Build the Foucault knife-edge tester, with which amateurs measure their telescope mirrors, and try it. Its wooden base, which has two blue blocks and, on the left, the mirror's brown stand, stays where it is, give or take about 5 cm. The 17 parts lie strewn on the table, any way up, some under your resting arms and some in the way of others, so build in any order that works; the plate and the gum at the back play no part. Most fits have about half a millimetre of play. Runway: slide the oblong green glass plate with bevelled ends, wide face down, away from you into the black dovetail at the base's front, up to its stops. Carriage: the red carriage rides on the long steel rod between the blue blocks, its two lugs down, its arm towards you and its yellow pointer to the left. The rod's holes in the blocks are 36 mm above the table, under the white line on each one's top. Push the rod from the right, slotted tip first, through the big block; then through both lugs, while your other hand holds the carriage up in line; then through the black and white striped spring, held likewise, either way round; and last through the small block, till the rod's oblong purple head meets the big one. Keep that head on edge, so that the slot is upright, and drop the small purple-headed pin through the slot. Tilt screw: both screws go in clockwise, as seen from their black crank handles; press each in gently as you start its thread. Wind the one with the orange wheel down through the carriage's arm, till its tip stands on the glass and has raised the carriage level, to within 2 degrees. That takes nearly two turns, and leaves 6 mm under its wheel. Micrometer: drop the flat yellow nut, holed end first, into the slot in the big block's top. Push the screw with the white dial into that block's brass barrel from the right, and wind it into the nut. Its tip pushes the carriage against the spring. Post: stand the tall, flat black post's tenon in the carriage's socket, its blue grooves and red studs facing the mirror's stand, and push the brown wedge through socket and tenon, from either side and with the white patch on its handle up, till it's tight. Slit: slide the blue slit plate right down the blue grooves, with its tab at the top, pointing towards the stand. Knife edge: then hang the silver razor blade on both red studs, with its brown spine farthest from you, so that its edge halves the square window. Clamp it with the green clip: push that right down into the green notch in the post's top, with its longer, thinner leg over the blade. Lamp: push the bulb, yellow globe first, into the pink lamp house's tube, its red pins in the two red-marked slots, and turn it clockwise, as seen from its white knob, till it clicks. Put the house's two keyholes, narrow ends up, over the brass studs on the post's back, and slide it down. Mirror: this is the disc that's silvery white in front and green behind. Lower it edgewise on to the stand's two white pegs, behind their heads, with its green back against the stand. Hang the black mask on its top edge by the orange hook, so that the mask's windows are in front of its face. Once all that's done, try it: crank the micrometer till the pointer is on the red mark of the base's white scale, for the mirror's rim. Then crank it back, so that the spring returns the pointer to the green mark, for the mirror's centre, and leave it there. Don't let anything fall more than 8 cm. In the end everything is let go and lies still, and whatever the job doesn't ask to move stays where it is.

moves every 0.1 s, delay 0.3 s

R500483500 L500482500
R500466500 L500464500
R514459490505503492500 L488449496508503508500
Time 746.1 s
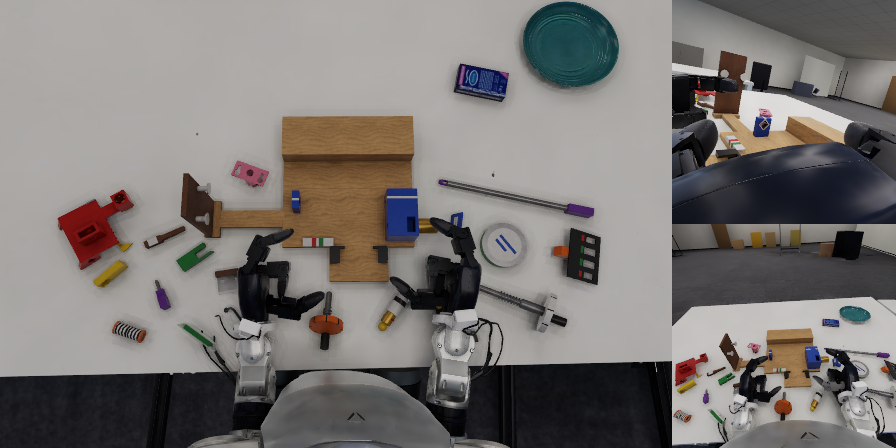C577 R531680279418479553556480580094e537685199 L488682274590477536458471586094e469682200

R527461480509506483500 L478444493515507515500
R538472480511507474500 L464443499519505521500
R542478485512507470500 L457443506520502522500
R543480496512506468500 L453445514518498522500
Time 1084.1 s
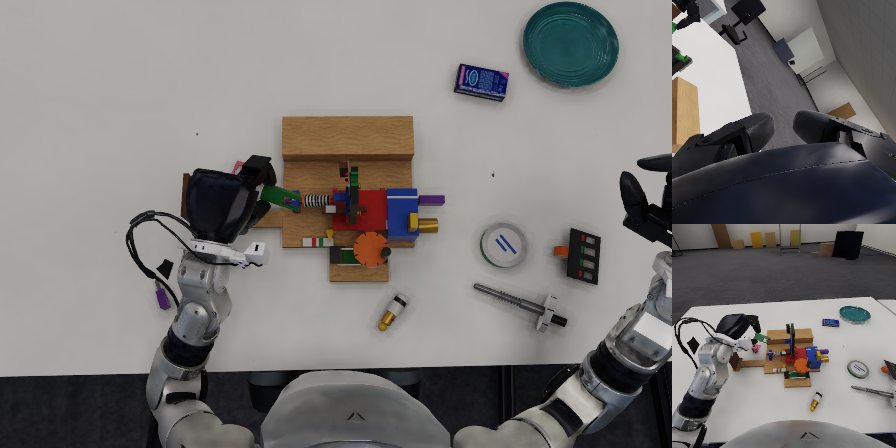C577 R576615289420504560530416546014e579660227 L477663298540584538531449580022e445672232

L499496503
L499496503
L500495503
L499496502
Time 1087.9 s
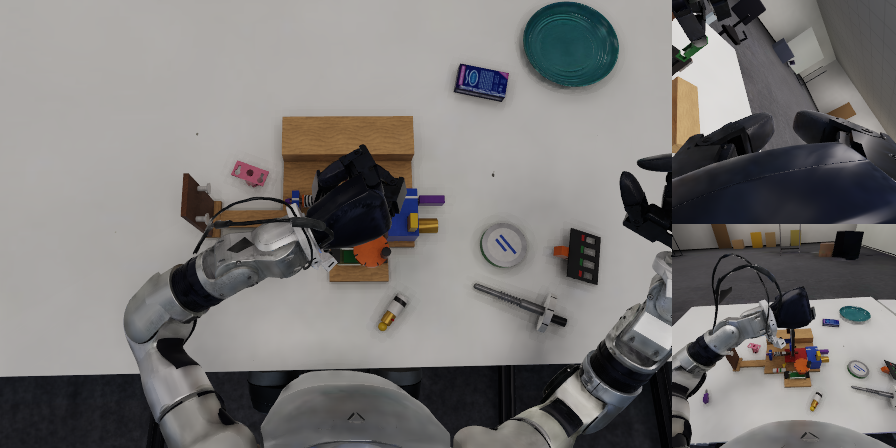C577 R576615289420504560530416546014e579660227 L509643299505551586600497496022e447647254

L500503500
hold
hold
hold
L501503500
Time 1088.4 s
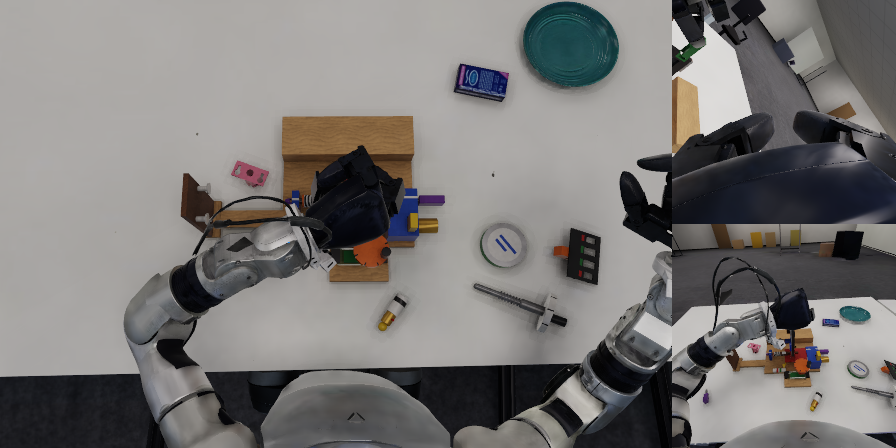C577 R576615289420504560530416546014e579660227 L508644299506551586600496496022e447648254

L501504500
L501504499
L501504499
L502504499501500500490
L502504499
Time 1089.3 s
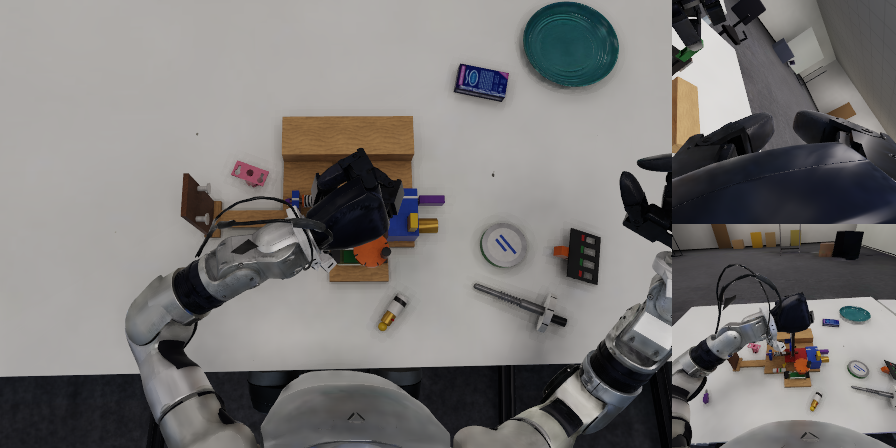C577 R576615289420504560530416546014e579660227 L508647299505551586600496497022e446649253

L502504499
L502504499
L502505499
L502506499
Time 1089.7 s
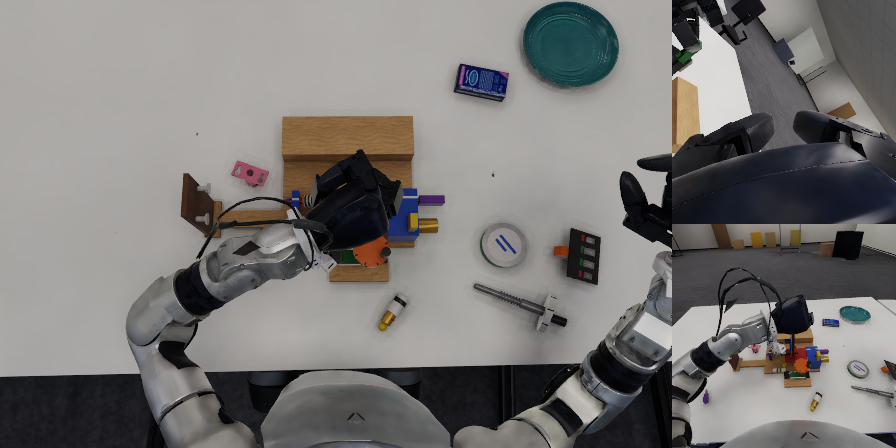C577 R576615289420504560530416546014e579660227 L508648299504551586600496497022e446650253

L501504499
L501503498
L502503498
L502503498
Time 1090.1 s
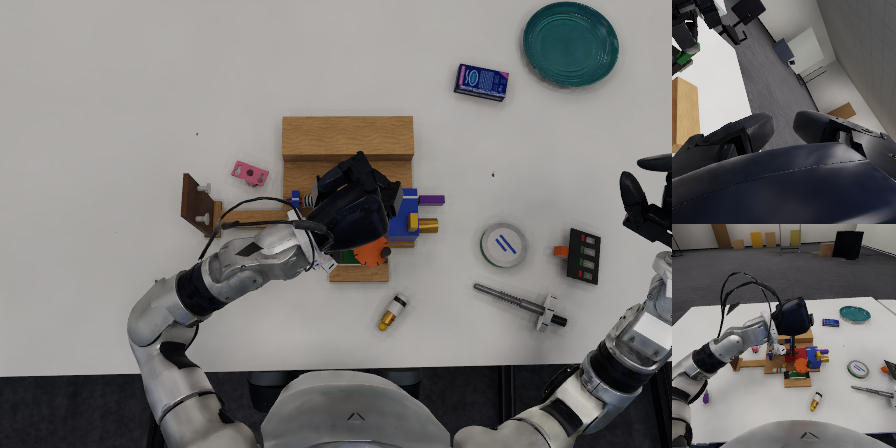C577 R576615289420504560530416546014e579660227 L508649299505550586600496497022e446651252

L501503498
L501503498
L501503499
L501503499
L501503499
hold
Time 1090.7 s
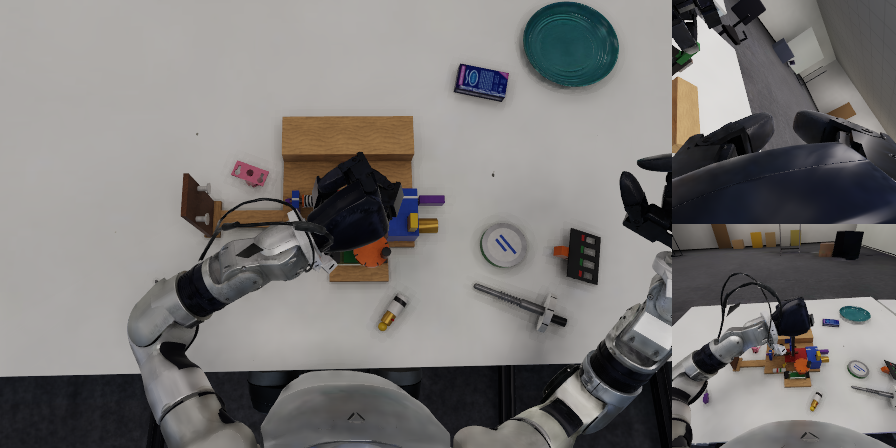C577 R576615289420504560530416546014e579660227 L508649299505550587600496497022e446651252

hold
L500498500
hold
hold
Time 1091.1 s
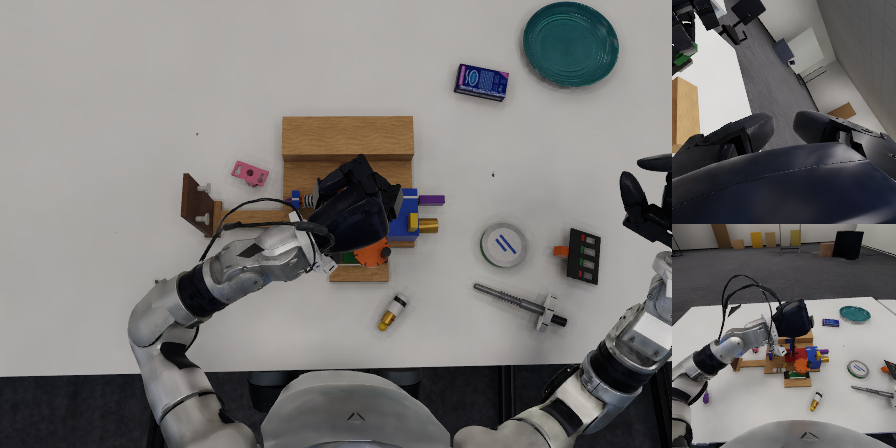C577 R576615289420504560530416546014e579660227 L508650299505551586600497497022e446652252

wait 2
L500500500
L500501500
L500503500
L500504500
L500504500
L500505500
L500505500
L501506500
L501506500
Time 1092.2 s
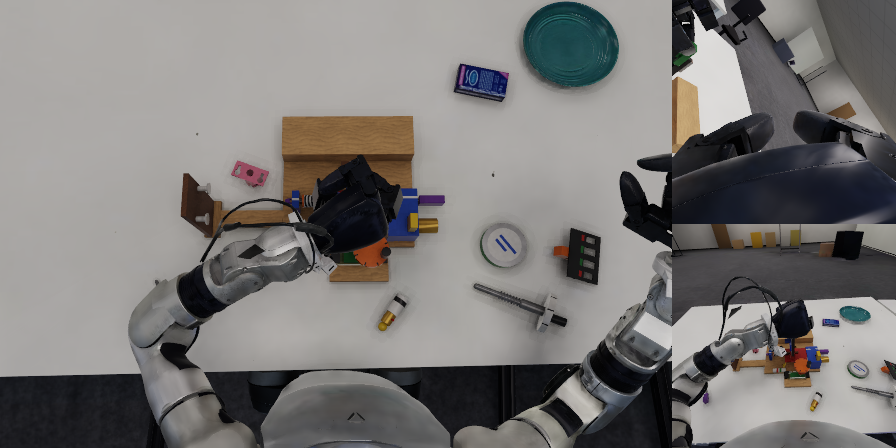C577 R576615289420504560530416546014e579660227 L508651299505550586600496497022e446652252

L500506500
L500505500
L500504500
L500504500
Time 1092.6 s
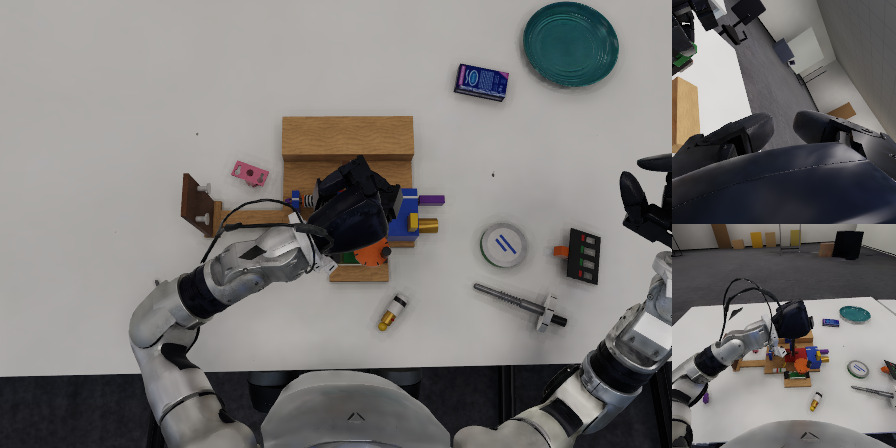C577 R576615289420504560530416546014e579660227 L508651299505549587600496497022e446652252

L500504500
L500503500
hold
hold
hold
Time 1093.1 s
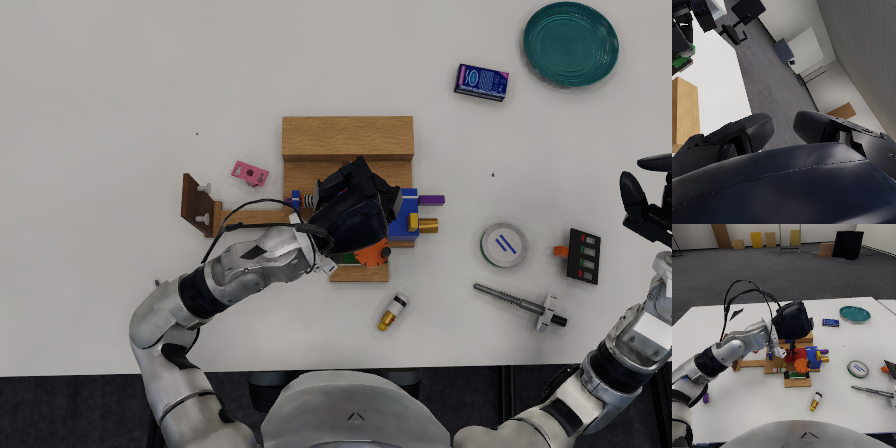C577 R576615289420504560530416546014e579660227 L508652299505550586600496496022e446653252

L500502500
L500504500499500501490
L499506499
L499507499
L499509498498500502490
L500500500500500500490
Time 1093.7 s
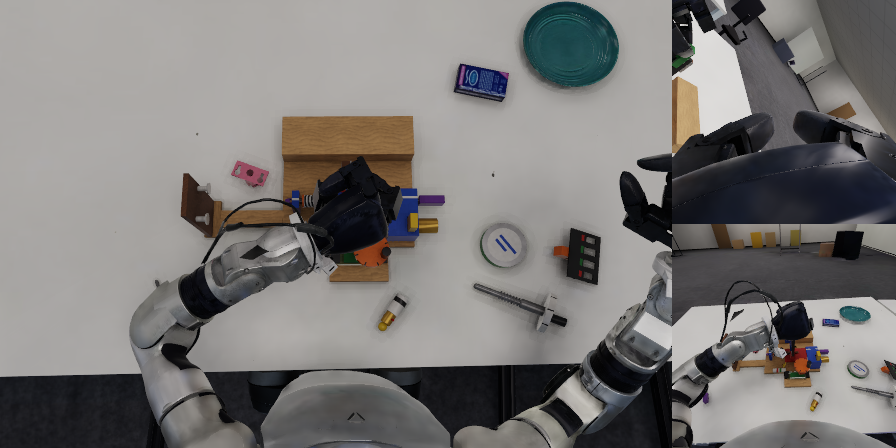C577 R576615289420504560530416546014e579660227 L508652299505550586600496496022e446653251

hold
L500500499
hold
L500500499500500500520
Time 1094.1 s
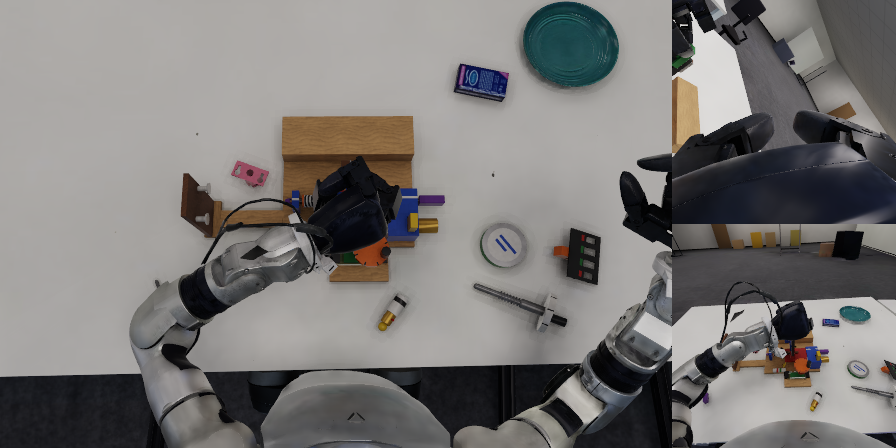C577 R576615289420504560530416546014e579660227 L508652299505550587600495497022e446653251

L499500500500500500520
L499500500500500500513
L499499500500500500509
L499498500500500500507
L499498500500500500506
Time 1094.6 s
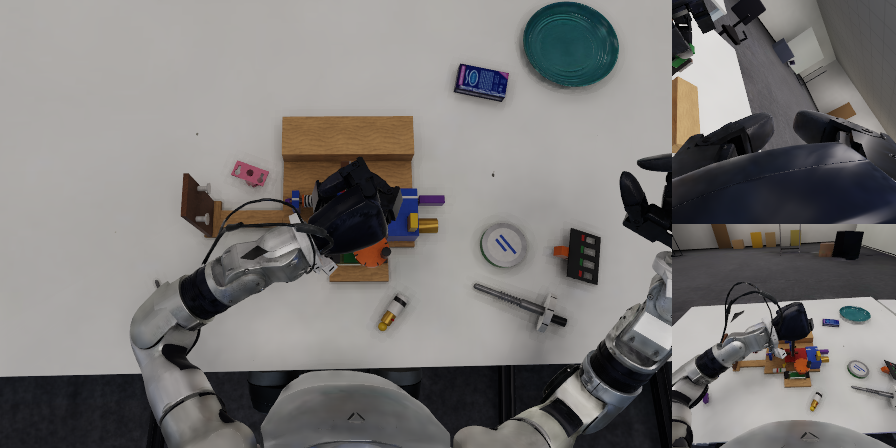C577 R576615289420504560530416546014e579660227 L508653299505550586600496496027e446653251

L500499500500500500506
L500499500500500500505
L500499500500500500505
L501499500500500500505
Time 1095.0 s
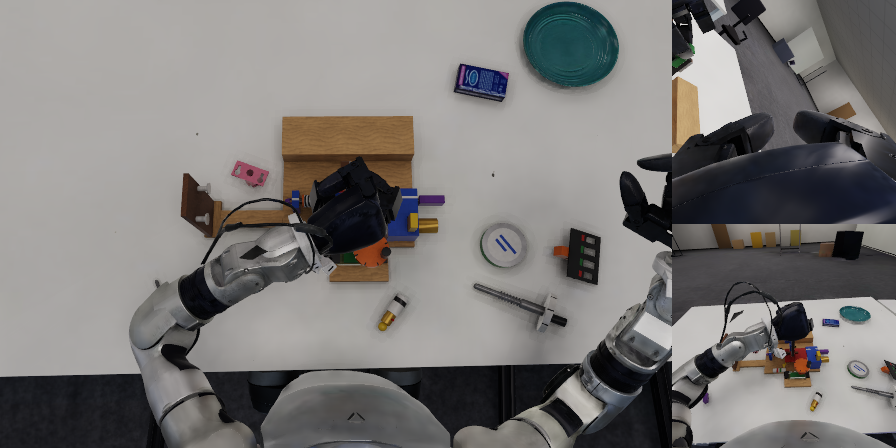C577 R576615289420504560530416546014e579660227 L508653299505550586600496497030e446653251

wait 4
L500493492
L500485485
L492479496498493494500
L484478511495486489500
L473491529489479484500
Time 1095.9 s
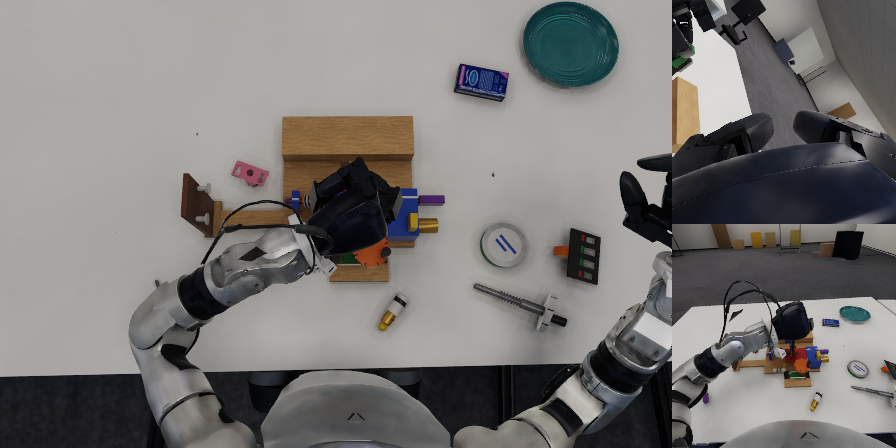C577 R576615289420504560530416546014e579660227 L508651298504550586600496497031e446653251

L467502538485475483500
L461516540482473483510
L458525536480472484510
L457535530479472485509
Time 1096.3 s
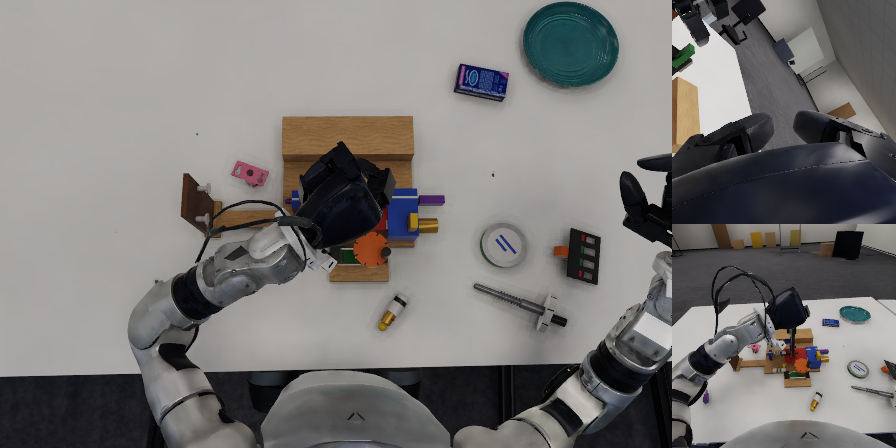C577 R576615289420504560530416546014e579660227 L503645302497556582598485514031e446652252

L458540525479473485507
L457547518478473486506
L458551513478474487505
L460556506478474489505
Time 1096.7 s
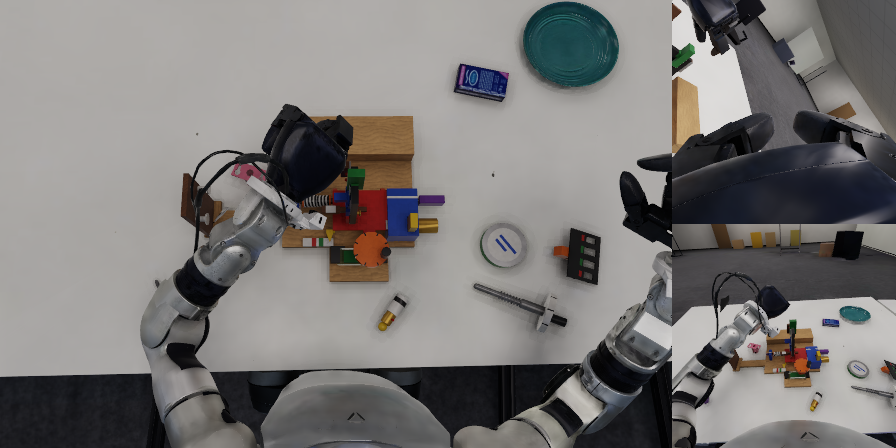C577 R576615289420504560530416546014e579660227 L490654314485576563583476549036e449655252

L463559501477475490500
L469556496480478492500
L474552494483481494500
L481542493487486496500
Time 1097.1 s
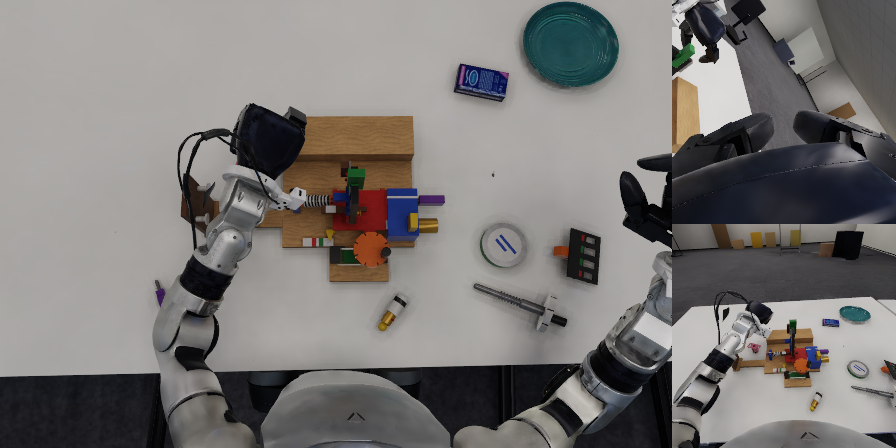C577 R576615289420504560530416546014e579660227 L476672318483593534560483578037e451660250

L486535494491490498500
L492528496495495500500
L495524498497498501500
L497515499
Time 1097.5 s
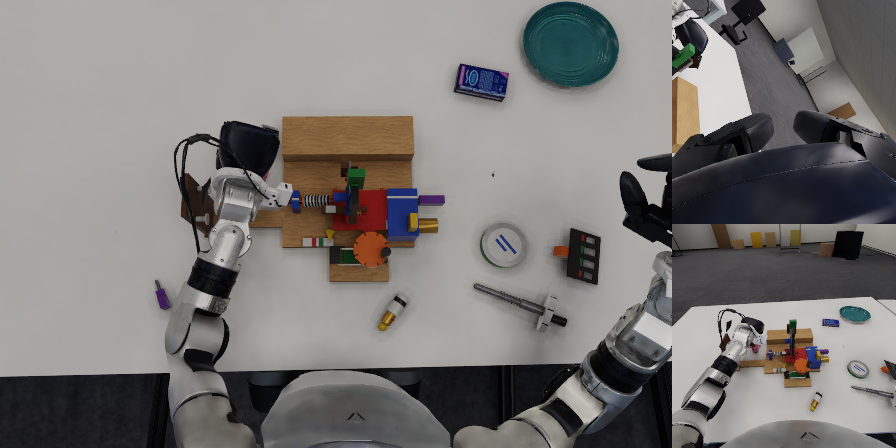C577 R576615289420504560530416546014e579660227 L468689317485598510540496592037e453663249

L499508499
L501504499
L502503499
L502502499
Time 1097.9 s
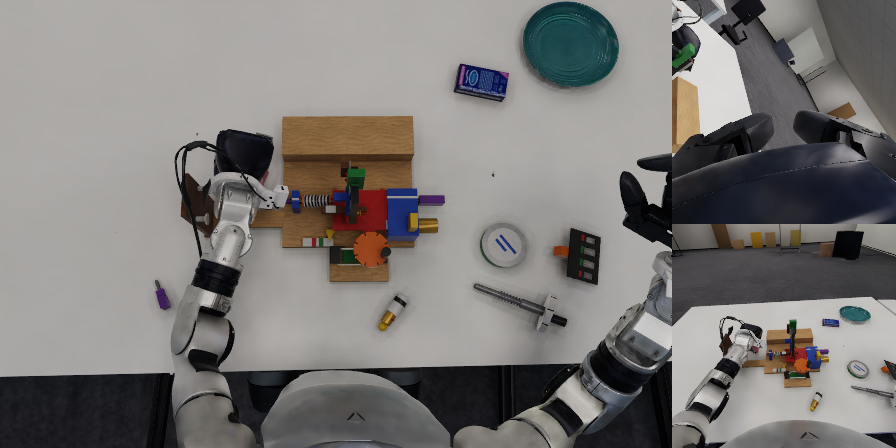C577 R576615289420504560530416546014e579660227 L466696316486599506536499593037e455664249

hold
hold
hold
hold
